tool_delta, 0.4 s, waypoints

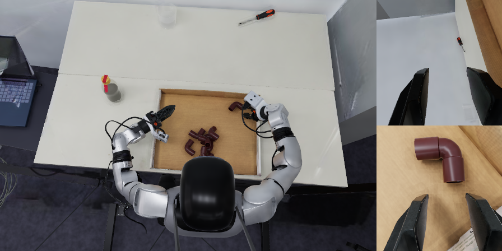R 251 976 385, -42 84 35, 66 2 75, 35. L -44 885 358, 82 1 57, -10 99 12, 38. Camera 1003, 2 95 32, 100 -2 0

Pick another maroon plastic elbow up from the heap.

R491339453516552508501 L500500500500500500501
